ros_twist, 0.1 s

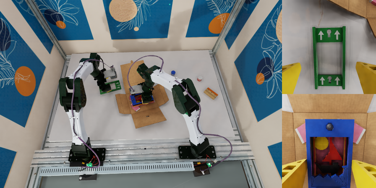R 340 -8 46, -11 31 -94, 97 26 -2, 71. L 446 218 56, 10 -33 -94, -96 -27 -1, 92. Camera -170 -9 956, 50 1 -86, -2 -100 -2

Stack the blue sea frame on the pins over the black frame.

right_twist: {linear: {x: 0.000, y: 0.000, z: 0.000}, angular: {x: -0.03, y: -0.01, z: 0.01}}
right_gripper: {position: 0.060}
left_twist: {linear: {x: 0.000, y: 0.000, z: 0.000}, angular: {x: 0.00, y: 0.00, z: 0.00}}
left_gripper: {position: 0.093}
